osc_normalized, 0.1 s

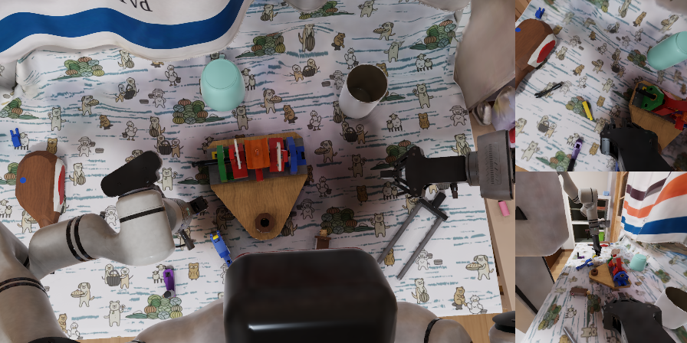R 256 -211 147, 10 83 -55, 100 -8 6, 0. L 220 152 68, 14 -4 -99, 46 -88 10, 23. Camera 109 28 964, 20 -1 -98, -7 -100 0

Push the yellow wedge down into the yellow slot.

[0.000, 0.000, 0.000, 0.000, 0.000, 0.000, 1.00, -0.034, 0.095, -0.014, -0.023, 0.081, 0.133, 0.26]
